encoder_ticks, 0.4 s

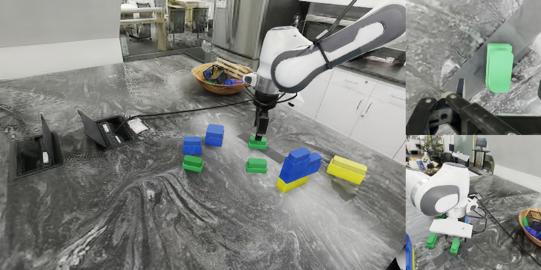R joints -19 8 10 -123 -1 132 -33, 553 -86 58, 1 0 -100, -40 92 0, 87. Camera 375 574 499, 43 -70 -57, -84 -55 4
1834,2135,2162,647,2035,3546,1669,87

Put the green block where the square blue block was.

1833,2076,2161,698,2050,3429,1659,88
